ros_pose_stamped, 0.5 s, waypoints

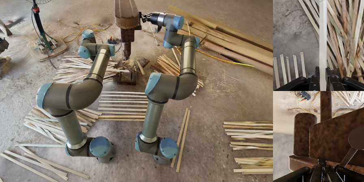R 817 -24 578, 63 75 -21, -76 65 1, 0. L 617 321 240, -1 0 -100, 100 -9 -1, 14. Camera -167 9 1072, 55 -2 -83, 1 -100 3
right_pose: {position: {x: 0.8168, y: -0.0239, z: 0.5778}, orientation: {x: -0.325, y: 0.707, z: 0.266, w: 0.569}}
right_gripper: {position: 0.0003}
left_pose: {position: {x: 0.6167, y: 0.3207, z: 0.2396}, orientation: {x: -0.740, y: -0.673, z: 0.002, w: 0.002}}
left_gripper: {position: 0.0142}

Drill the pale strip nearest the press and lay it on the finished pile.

right_pose: {position: {x: 0.8167, y: -0.0239, z: 0.5779}, orientation: {x: -0.326, y: 0.706, z: 0.267, w: 0.569}}
right_gripper: {position: 0.0000}
left_pose: {position: {x: 0.6167, y: 0.3207, z: 0.2451}, orientation: {x: -0.800, y: -0.600, z: 0.000, w: -0.001}}
left_gripper: {position: 0.0000}
